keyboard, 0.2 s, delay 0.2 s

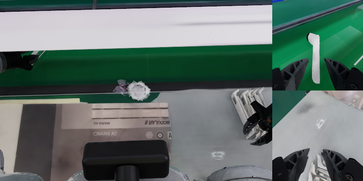R 360 1024 297, -42 87 -27, -53 0 85, 34. L -372 1049 609, 39 71 59, 84 -1 -55, 38. Camera 1072, 0 91 41, 100 0 0

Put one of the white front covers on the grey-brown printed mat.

R> f5 x34 L> a1 r15 s14
